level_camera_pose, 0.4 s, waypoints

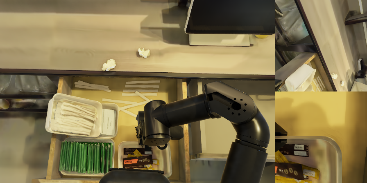R 26 1045 113, -14 98 -14, 4 -14 -99, 5. L -540 706 131, 41 59 70, 86 2 -52, 105. Camera 904, 0 95 31, 100 0 0
R507761278486598486504486401005 L365677283541559570586502448105

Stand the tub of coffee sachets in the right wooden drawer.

R507727281486598486504486401000
